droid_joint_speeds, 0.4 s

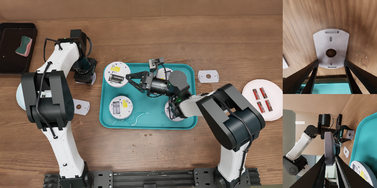R joints 29 119 45 72 -45 82, 355 80 149, 28 96 -2, 11 -5 -99, 23. L joints 1 130 96 -57 0 -78, 427 264 14, -1 0 -100, 98 -18 -1, 60. Camera 63 35 809, 33 0 -94, -3 -100 -1

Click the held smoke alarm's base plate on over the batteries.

[0.00, 0.00, 0.00, 0.00, 0.00, 0.00, 1.00, -0.02, -0.12, 0.49, -0.57, -0.01, 0.53, 0.79]
